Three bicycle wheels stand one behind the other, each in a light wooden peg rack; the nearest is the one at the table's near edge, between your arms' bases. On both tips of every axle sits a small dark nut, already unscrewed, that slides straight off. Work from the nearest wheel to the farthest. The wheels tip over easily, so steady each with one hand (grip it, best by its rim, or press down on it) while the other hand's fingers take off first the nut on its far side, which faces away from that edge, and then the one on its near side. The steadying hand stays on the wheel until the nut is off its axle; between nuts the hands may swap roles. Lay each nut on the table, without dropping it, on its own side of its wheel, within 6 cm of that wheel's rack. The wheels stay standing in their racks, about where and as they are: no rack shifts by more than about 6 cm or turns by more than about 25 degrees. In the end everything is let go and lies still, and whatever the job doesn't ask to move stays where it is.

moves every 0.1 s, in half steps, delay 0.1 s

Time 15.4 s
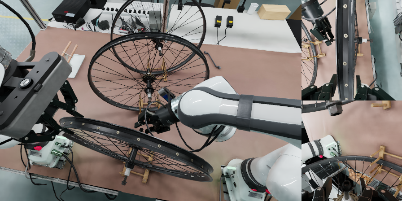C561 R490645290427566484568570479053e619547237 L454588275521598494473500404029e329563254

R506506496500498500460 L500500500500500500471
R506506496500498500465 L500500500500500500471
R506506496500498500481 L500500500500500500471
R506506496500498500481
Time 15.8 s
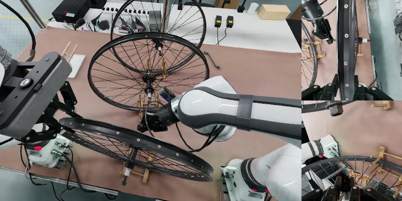C561 R490645290427566484568570480019e619547237 L454588275521598494473500404030e329563254

R506506496500498500481
R506506496
R506506496
R506506496
R506506496
R510506511
R514506527
R515506534
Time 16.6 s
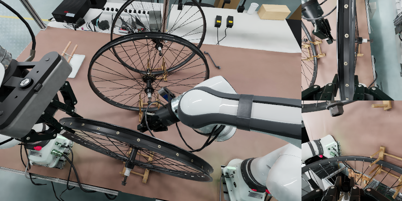C561 R490645291427566484568570480019e619547238 L454588275521598494473500404030e329563254

R514506535
R510506529
R504504520
R503502512
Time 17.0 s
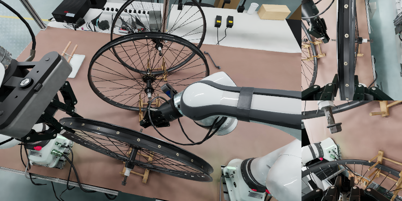C561 R493645296427567484568570480019e619547238 L454588275521598494473500404030e329563254

R501498507
R506490505
R510484502
R519480498502494501490
